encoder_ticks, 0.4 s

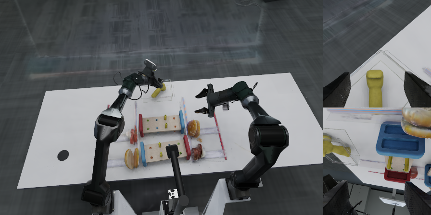R joints -5 96 -66 51 62 64, 363 -178 193, 25 66 -70, -97 17 -18, 70. L joints -19 137 -121 -40 35 48, 580 8 157, 54 -56 -63, -72 -70 0, 64. Camera -145 31 1001, 53 -3 -85, -10 -100 -3
1996,3135,1295,2632,2757,2778,70,1828,3608,669,1592,2448,2595,64

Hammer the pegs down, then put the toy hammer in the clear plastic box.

1996,3135,1295,2632,2757,2778,70,1853,3520,727,1613,2497,2575,64
